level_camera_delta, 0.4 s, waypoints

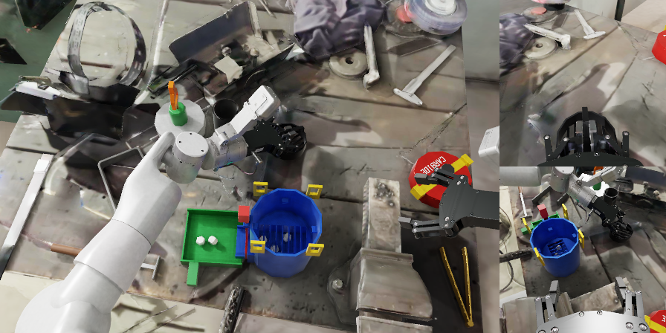R 247 607 261, -73 57 37, 46 0 89, 71. L 82 815 507, 76 43 49, 54 -1 -84, 8. Camera 879, 0 89 46, 100 0 0

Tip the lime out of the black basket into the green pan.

R500500500 L503513500500500500492
